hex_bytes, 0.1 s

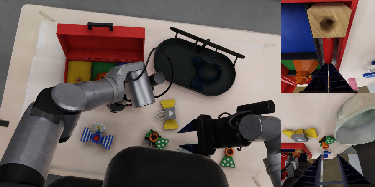R 131 1125 62, -61 79 -4, 7 0 -100, 41. L -114 1203 210, -34 94 2, -5 1 -100, 4. Camera 1222, 0 98 18, 100 0 0

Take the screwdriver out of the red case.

7D47EF8357F97FA7F397E800800800800800800FFF
